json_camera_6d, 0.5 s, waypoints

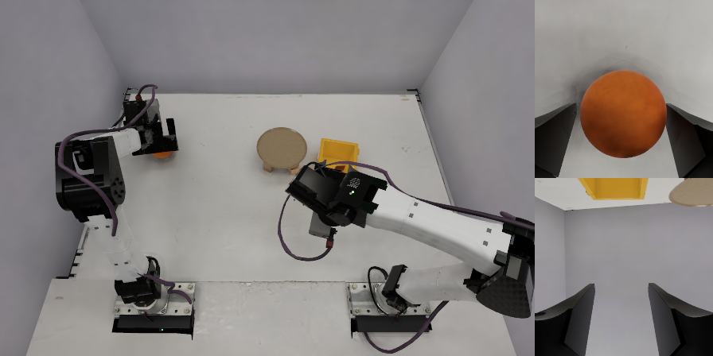R 170 -25 734, 20 -26 95, -97 -21 15, 56. L -360 -102 1013, -9 -14 99, 99 -12 7, 92. Camera 870, 0 -49 -87
{"right": {"position": [0.170, -0.025, 0.734], "rotation": [-0.160, 0.944, 0.290, -0.966, -0.210, 0.150], "gripper": 0.056}, "left": {"position": [-0.360, -0.102, 1.013], "rotation": [-0.113, -0.982, -0.153, 0.990, -0.125, 0.068], "gripper": 0.092}}

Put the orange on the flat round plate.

{"right": {"position": [0.170, -0.025, 0.734], "rotation": [-0.159, 0.944, 0.289, -0.966, -0.209, 0.151], "gripper": 0.056}, "left": {"position": [-0.360, -0.104, 1.016], "rotation": [-0.109, -0.980, -0.167, 0.990, -0.122, 0.071], "gripper": 0.092}}
